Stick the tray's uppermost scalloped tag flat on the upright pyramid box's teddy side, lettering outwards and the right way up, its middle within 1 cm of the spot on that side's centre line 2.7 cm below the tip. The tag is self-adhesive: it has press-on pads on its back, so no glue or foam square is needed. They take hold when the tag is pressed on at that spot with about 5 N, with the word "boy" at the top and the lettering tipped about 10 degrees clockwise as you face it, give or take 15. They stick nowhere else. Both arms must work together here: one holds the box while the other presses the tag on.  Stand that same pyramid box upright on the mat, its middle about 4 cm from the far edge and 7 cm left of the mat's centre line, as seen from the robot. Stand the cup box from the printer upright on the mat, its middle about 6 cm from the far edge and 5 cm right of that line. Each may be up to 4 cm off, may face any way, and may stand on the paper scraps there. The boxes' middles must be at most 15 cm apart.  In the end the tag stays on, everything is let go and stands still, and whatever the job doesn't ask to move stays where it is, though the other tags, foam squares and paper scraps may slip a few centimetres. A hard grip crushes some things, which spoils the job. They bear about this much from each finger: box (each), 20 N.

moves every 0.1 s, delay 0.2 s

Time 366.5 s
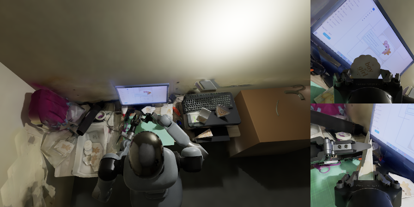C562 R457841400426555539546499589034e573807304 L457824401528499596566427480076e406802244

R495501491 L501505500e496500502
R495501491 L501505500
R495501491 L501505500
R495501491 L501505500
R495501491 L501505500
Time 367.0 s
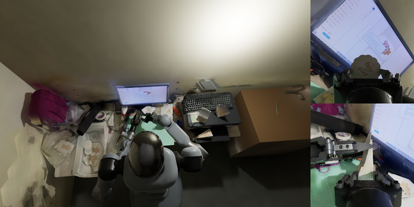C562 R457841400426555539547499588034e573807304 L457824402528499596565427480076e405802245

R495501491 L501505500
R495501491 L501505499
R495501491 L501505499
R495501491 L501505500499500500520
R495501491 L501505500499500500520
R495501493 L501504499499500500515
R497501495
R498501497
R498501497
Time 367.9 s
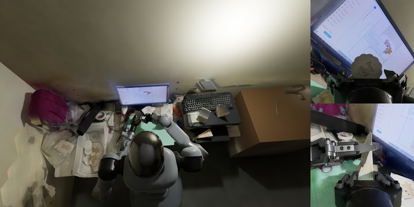C562 R456841398426555538545500589034e573807304 L457825402528500596566427481095e405803245

R499501498
R501501502
R503501505
R503501505
R503501504
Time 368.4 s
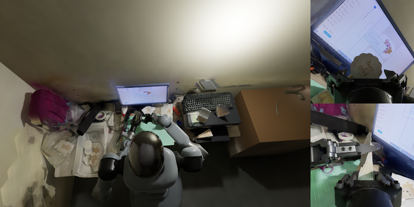C562 R455842397425555537545501589034e573807304 L457825402528500596566427481095e405802245

R503501504
R503501504
R503501504
R503501504
R503501504
R503501504
R503501504501501499540 L497499491
R503501504501501499540 L495498482
R502498504501501500531 L486496469
R500495504501500500512 L479493460
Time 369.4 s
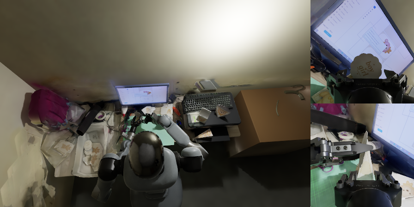C562 R456843398426556537545501589054e573807304 L457826399529501596565427481096e404801243

R500496503 L471492458
R500497502 L466490462
R506493498 L470491472
R512489494e518493499 L478493480
R523483487500501501500e528490490 L489495490
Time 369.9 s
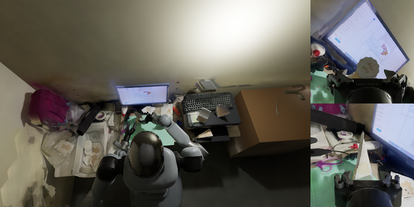C562 R457842398426556537545500589075e574806304 L445823380528501596565427481096e396788228

R531479481500502500500 L496498498
R538476472501507500500 L499498501
R541475465501511501500
R540480454500515502500
R540482453501519501500e524479423
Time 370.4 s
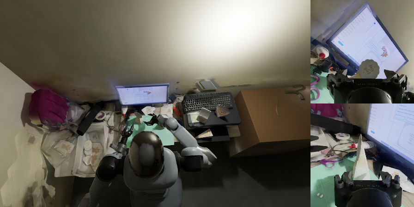C562 R472833390429555544552499585075e586802292 L441822376528501596565427481096e394783224

R541485451500519502500e523470423
R543485454500518502500
R549488462499519501500
R552489468499518501500
R557492477499517500500e518444452
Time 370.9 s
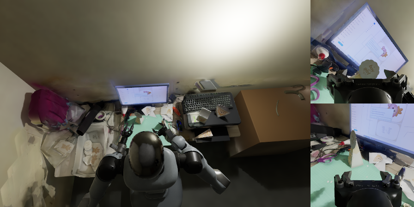C562 R495825370447553567578499562075e597789255 L441821376528501596565427481096e393783224

R560495482498516500500e517443461
R561496486499515500500
R563496489499515499500
R564497491499514499500
R563495493499513499500
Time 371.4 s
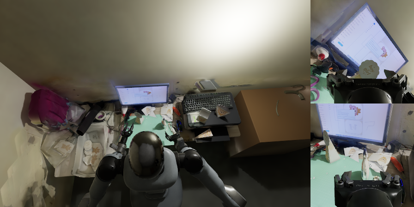C562 R525820360469552579593501536075e602763231 L441821377528500596565427481096e393783224

R564495495499511499500
R564492498500510499500
R566492501501508498500
R565492503501506499500
R567491506501503499500
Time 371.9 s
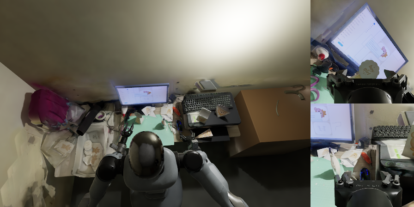C562 R556817358485553584599502517075e599742219 L441821377528500596565427481096e393783224

R567489508502502498500
R567487510502500498500e498498498
R565487511502498499500
R568486514503498499500
R566485515503497499500
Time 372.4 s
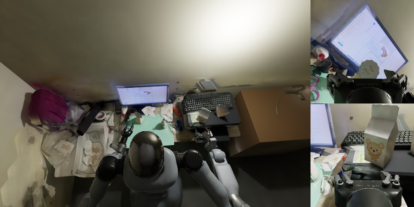C562 R586811362486550585599502516075e597736216 L441821377528500596565427481096e393783224

R566485515503497499500
R566485515503498499500
R562486514503498499500
R557487513503498499500
R545490509502499500500
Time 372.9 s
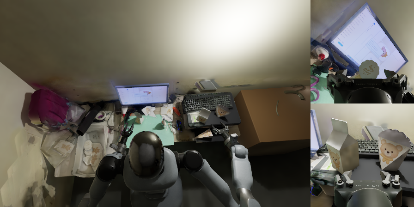C562 R616803369480546587597501522075e605737223 L441821377528500596565427481096e393783224

R535493507501499500500
R518496504
R508498502e500506501
Re498506498
hold
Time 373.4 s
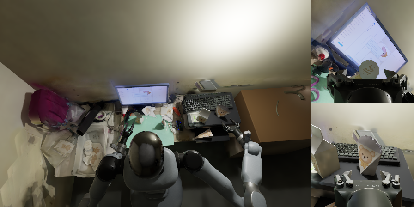C562 R633799372477544587597500525075e612738231 L441821377528500596565427481096e393783224

hold
hold
R500504506
R500507514500499500500
R498511523501497500500
R498512528501497500500
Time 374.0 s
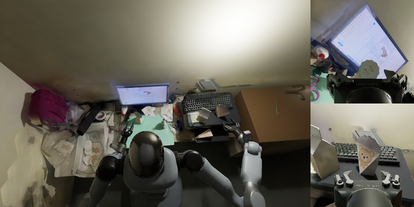C562 R633800374477544587597500525075e612740232 L441821377528500596565427481096e393783224

R496515530
R494514531500498500500
R493513527
R494511524
R495508517
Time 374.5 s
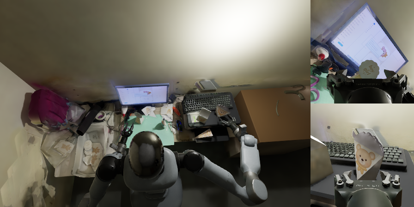C562 R631807387474543586596501529075e620741244 L441821377528500596565427481096e393783224

R495505513
R498502507
R499500503
hold
hold
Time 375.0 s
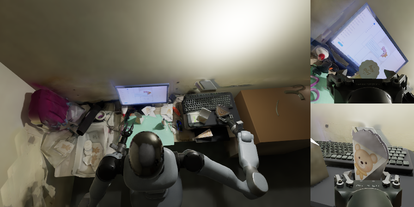C562 R629811394473544586596501529075e623742251 L441821377528500596565427481096e393783224

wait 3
R500500500500500500495
R500500500500500500495
R500500500500500500493
R500500500500500500493
R500500500500500500493
R500500500500500500493
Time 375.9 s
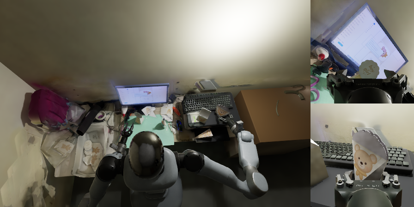C562 R629810394473543586596500529068e623742251 L441821377528500596565427481096e393783224

R500500500500500500493
R500500500500500500493
R500500500500500500493
R500500500500500500493
R500500500500500500493
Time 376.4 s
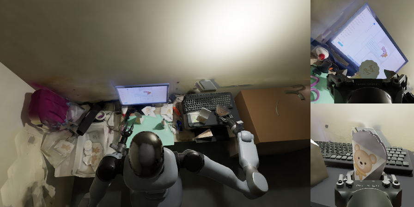C562 R629810394473543586596500529057e623742251 L441821377528500596565427481096e393783224

R500501500500500500494
R500501500500500500495
R500500499500500500495
R501495497500500500506
R501490496
R500483490
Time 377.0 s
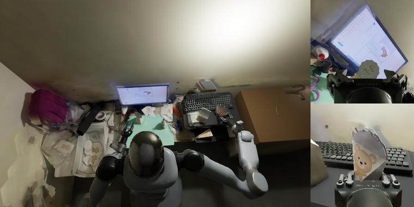C562 R629810394473543586596500529054e623742250 L441821377528500596565427481096e393783224

R498479484
R492484472502499500500
R485490464503498501500
R480496454503498502500
R477496451503498501500
